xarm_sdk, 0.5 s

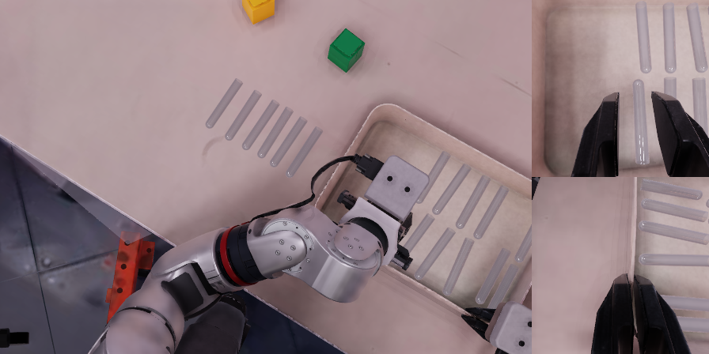R 246 -128 43, 5 76 -65, 99 4 13, 4. L 312 5 49, 64 -15 -75, -9 -99 11, 23. Camera 70 41 922, 22 13 -97, 49 -87 0
right.set_servo_cartesian([245.6, -127.8, 43.0, 168.9, -48.7, 100.6])
right.set_gripper_position(38)
left.set_servo_cartesian([311.9, 5.4, 49.3, 171.5, -40.5, 0.2])
left.set_gripper_position(236)

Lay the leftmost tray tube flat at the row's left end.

right.set_servo_cartesian([245.8, -127.8, 42.9, 168.9, -48.7, 100.5])
right.set_gripper_position(0)
left.set_servo_cartesian([306.6, -1.4, 42.7, 173.5, -39.6, 0.2])
left.set_gripper_position(242)
